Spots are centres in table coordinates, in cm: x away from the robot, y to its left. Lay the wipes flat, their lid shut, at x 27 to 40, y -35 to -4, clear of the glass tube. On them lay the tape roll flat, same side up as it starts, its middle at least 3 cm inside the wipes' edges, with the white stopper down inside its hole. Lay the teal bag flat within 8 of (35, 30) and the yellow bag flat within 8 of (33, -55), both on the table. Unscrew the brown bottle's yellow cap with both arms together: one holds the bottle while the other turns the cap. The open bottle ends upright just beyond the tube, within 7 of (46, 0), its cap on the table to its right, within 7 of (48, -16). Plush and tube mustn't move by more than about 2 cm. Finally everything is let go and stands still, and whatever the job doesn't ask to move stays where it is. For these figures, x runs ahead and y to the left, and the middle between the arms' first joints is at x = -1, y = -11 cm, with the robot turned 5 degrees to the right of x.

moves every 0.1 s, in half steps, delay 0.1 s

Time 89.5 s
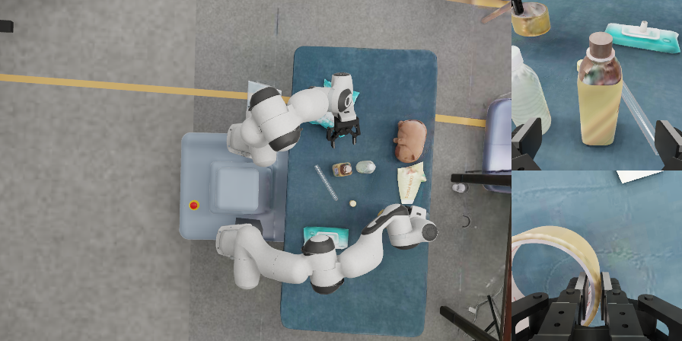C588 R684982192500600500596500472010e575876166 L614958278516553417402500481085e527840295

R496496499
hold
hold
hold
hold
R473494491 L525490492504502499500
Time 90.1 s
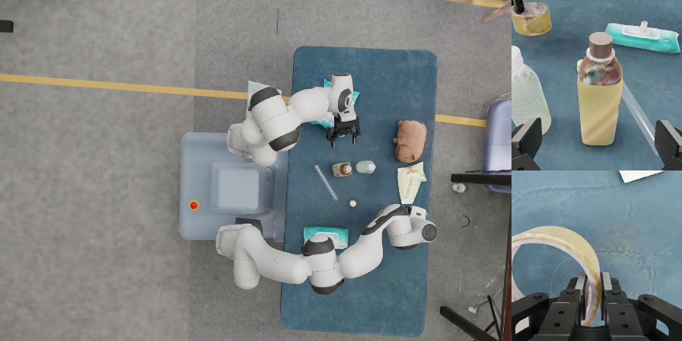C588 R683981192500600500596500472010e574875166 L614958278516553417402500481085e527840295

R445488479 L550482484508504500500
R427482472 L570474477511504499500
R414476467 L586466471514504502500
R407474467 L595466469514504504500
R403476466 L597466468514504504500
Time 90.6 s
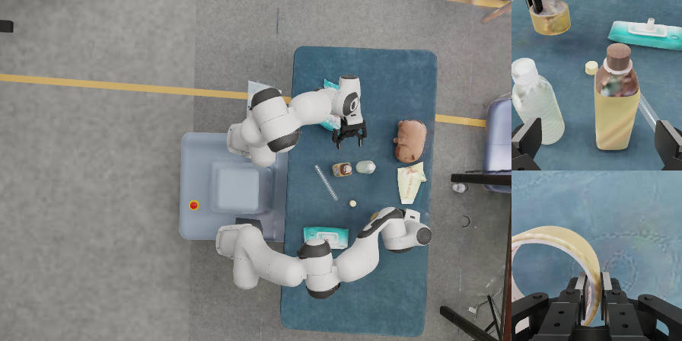C588 R672979187497600500596503472010e568867163 L622954275515558420401504484085e527840294

R422480475 L580478478511502505500
R422482473500500494490 L580486478511502505500
R422482473500500494490 L582490478513504507500
R416482472502500492490 L592490475514504508500
R434484476502500492490 L578494477513506507500
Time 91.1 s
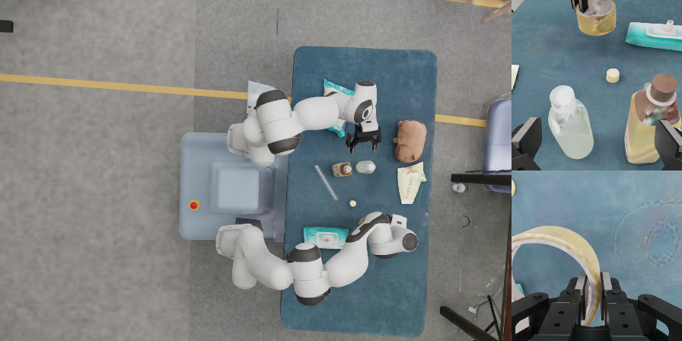C588 R656976182496600500596503472010e556856162 L635948270515563424401506486085e531840292

R430482475500500492490 L581498474513506507500
R429480473500500492490 L584504473514506508500
R420480473500500492490 L593504469516506508500
R438482477502500492490 L579506473514506508500
R436480475500500492490 L583512468513506507500
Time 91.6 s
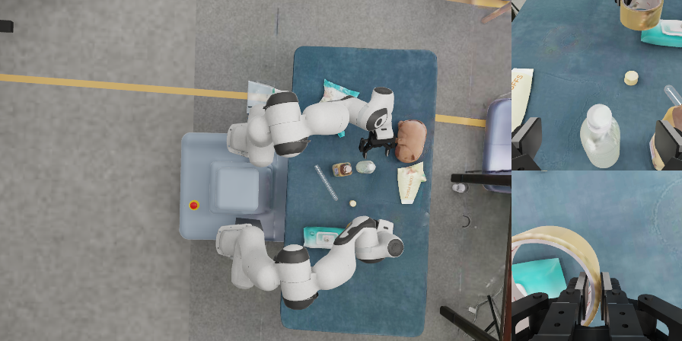C588 R643975177496600500596504472010e546850162 L647945265513568427401507489085e537842291

R434480474500500492490 L585518467514506508500
R427482472500500492490 L593522463515506506500
R442484478501500490490 L579522467513504507500
R440488476501498490490 L583528462514504508500
R436490475501498490490 L583534460514506508500
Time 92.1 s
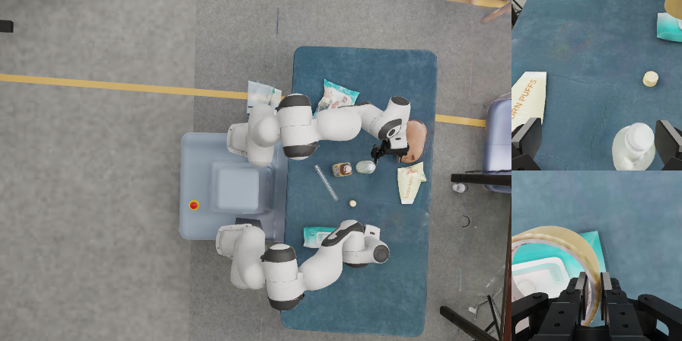C588 R628973172496600500596504471010e534844163 L659945259510572432401507492085e547844289

R429494471501498490490 L588538455517506507500
R448494478501500490490 L574534462513504506500
R462504480499500489490 L575544458513504506500
R473516485499500489490 L576552456513504506500
R477528486501498490490 L581558451515506506500
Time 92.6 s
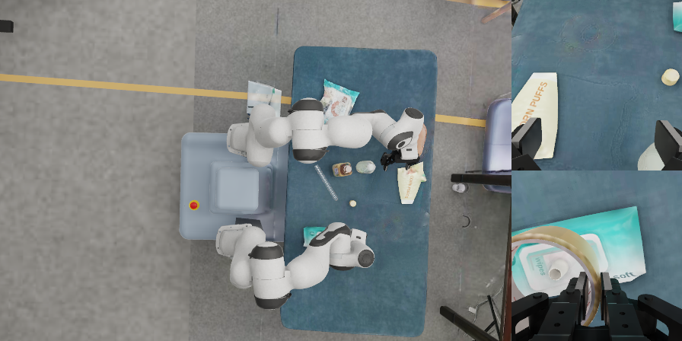C588 R614975168496600500596503471010e523841165 L670949251507578438400507497085e558849285

R490534489500498492490 L583566445517506507500
R504536491502498492490 L582572441517506507500
R518534494502500492490 L582578441517506507500
R527524499502500492490 L565562457513502506500
R531526500502498492490 L563564459513502506500
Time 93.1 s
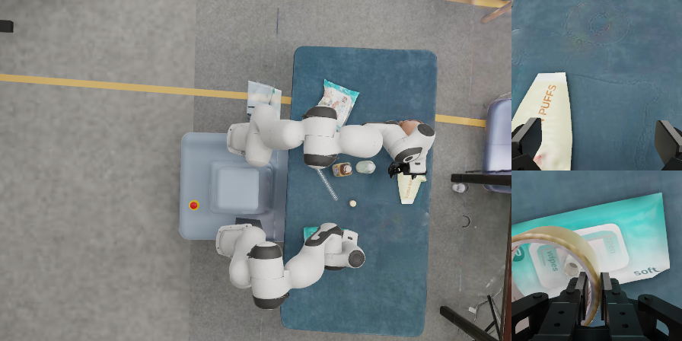C588 R609981166497600500596503471010e523841165 L679958242504583444400506502085e568856281

R533526500500498492490 L563566459513502506500
R533528500500498494490 L566572453513504506500
R532524498500498494490 L556560461511502505500
R533524499 L557566457511502505500
R533522499500500494490 L559570456513504506500
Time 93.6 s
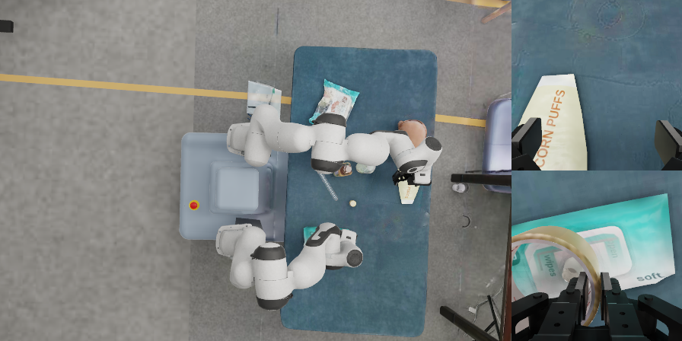C588 R608984167497600500596503472010e526842165 L687967234501586450400504505085e577865276

R533524499500500494490 L565576451515504504500
R533520499500502494490 L556564461511502505500
R533516499500502494490 L554566459511502505500
R533510499500502494490 L553564464511502505500
R533506499498502493490 L552560468511502505500
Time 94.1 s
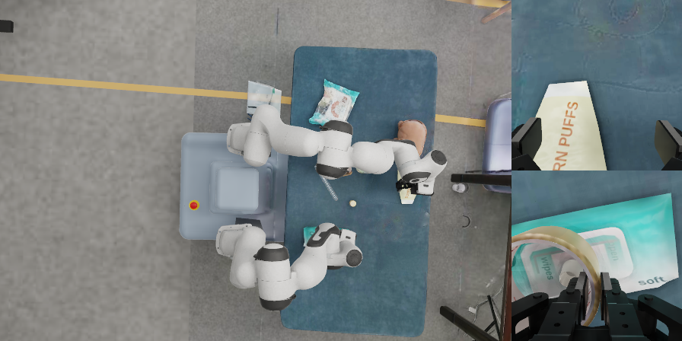C588 R608987167497600501596503472010e528842164 L694977225499590456401504509085e585876271

R533506499498502493490 L547556471511502507500
R533506499498502493490 L534544480508500508500
R533506500500502494490 L531540485506500508500
R533506500500502494490 L527536491506500508500
R533506500500502494490 L524534494507500506500
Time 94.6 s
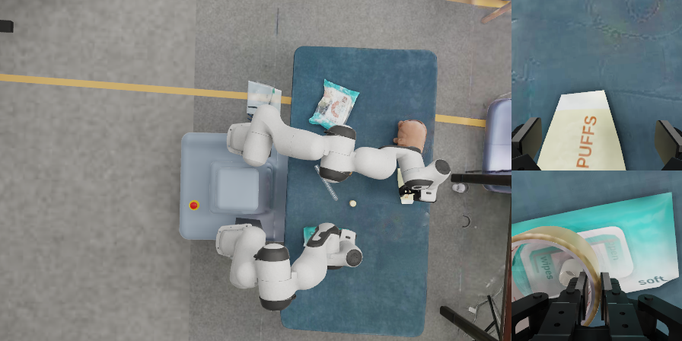C588 R608987166497600500596503473010e528842164 L699983220499591459401503511085e590884268

R533506500500502494490 L520532495507500506500
R533506500500502494490 L518532494506500508500
R533506500500502494490 L516532496508500508500
R531506500 L518532496508500508500
R524504502 L517530498507498506500
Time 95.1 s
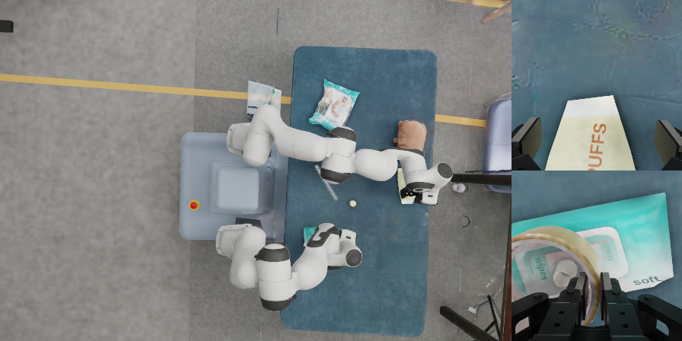C588 R610987166499600500596501472010e529843163 L702985218497592461401503513085e592890266

R518502503 L512526501507498506500
R511500505 L509522506505498505500
R509498504 L506518510504498507500
R507498504 L505516512504498507500
R507498504 L503516511504498507500
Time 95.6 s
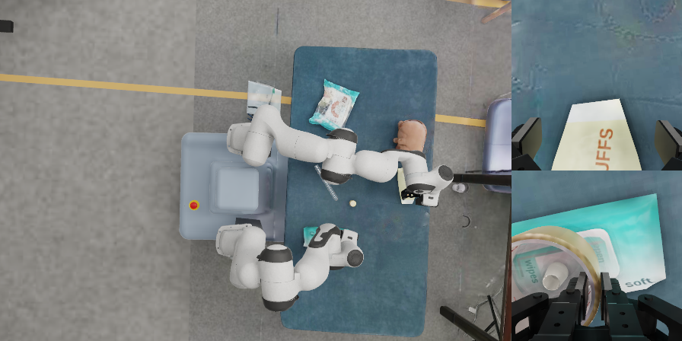C588 R612988166499600500596501472010e531843163 L703987216497592461401503513085e593893266

R507498504 L503518511504496507500
R507498504 L503518511504496507500
R507498504 L501518511504496507500
R505498503 L501518511505498505500
R505500503 L501518511505498505500
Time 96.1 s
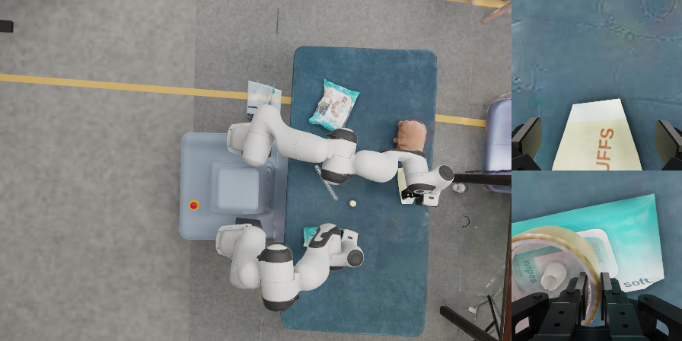C588 R612988166500600500596500472010e531843163 L703987216497592461401503513085e593893266

R501500502 L501518511505498505500
L501516511505498505500
L501516511505498505500
L502514509503498505500
L502512507503498505500
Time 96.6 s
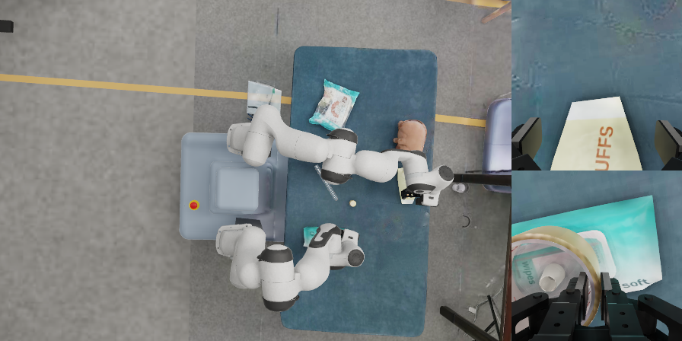C588 R613988166500600500596500472010e531843163 L703987217497592462401502513085e593894266

L502510507503498505500
L502510507503498505500
L502510507503498505500
L502510509503498505500
L502510509503498505500
L502510509503498505500
L502510507503498505500
L500510506503498505500
